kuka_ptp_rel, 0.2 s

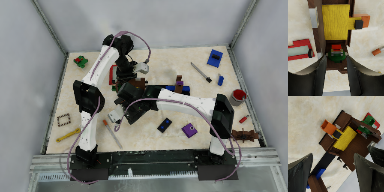R joints 67 103 92 -48 5 -66, 221 88 182, 28 46 -84, 68 52 51, 75. L joints -25 125 133 -95 15 68, 373 121 174, -6 -26 -96, -100 7 5, 35. Camera -194 7 963, 51 2 -86, -2 -100 -4

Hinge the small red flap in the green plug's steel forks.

L: PTP_REL {A1 -0.03, A2 -0.01, A3 0.08, A4 0.08, A5 0.03, A6 0.27}
L: GRIP(34.4)
